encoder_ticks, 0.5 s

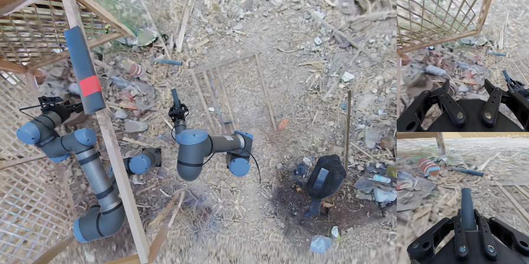R joints -8 -126 -138 25 41 51, 393 107 26, 79 23 -57, 28 -96 0, 35. L joints 108 -113 106 -110 -98 16, 376 530 431, 48 1 -88, 0 -100 -1, 88. Camera 301 -201 1341, -8 12 -99, 0 -99 -12
1956,611,473,2338,2520,2628,35,3282,757,3249,799,932,2226,88

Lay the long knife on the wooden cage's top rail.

1979,897,487,2013,2508,2660,0,3282,757,3249,799,932,2226,88
